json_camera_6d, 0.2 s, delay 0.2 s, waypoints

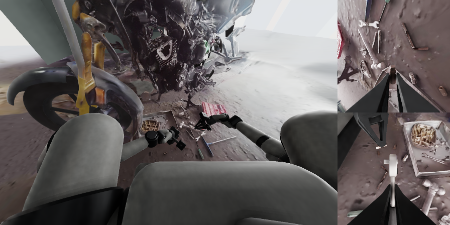R 193 108 676, -81 48 33, -14 -71 69, 7. L 54 172 664, 45 33 83, -61 79 1, 11. Base. Camera 750, 0 -70 -71
{"right": {"position": [0.193, 0.108, 0.676], "rotation": [-0.565, -0.514, -0.646, -0.138, -0.712, 0.688], "gripper": 0.007}, "left": {"position": [0.054, 0.172, 0.664], "rotation": [0.651, 0.516, -0.557, -0.614, 0.789, 0.012], "gripper": 0.011}, "base": [0.000, 0.000, 0.000]}

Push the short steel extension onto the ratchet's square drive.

{"right": {"position": [0.194, 0.110, 0.676], "rotation": [-0.563, -0.517, -0.645, -0.135, -0.712, 0.689], "gripper": 0.000}, "left": {"position": [0.088, 0.169, 0.633], "rotation": [0.481, 0.586, -0.652, -0.594, 0.765, 0.249], "gripper": 0.000}, "base": [0.000, 0.000, 0.001]}
